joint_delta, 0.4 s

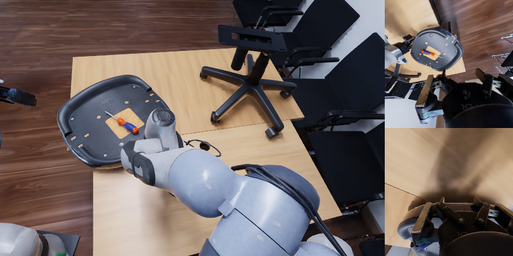R joints 81 38 -31 -112 42 152 -29, 419 115 43, 11 17 -98, -77 63 3, 88. L joints 3 -63 6 -159 3 125 7, 348 443 401, 47 1 -88, 0 100 1, 88. Camera 13 -8 912, 54 -4 -84, 11 -99 12

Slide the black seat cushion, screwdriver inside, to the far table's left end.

R385756500936462388647499
